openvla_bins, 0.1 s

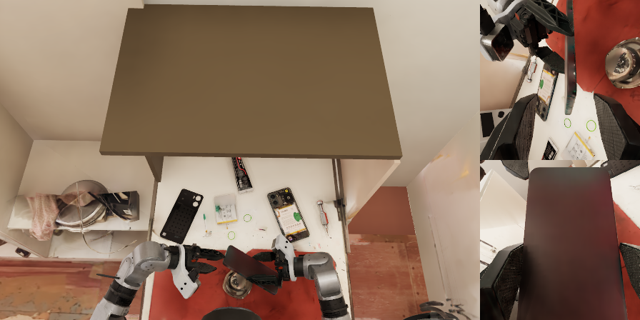R 34 277 1010, -96 9 28, 21 -46 87, 73. L -57 253 959, 84 21 50, -48 72 50, 43. Camera 1126, 1 -46 -89

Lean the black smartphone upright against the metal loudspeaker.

128 128 128 128 128 128 169 134 130 132 128 128 129 101
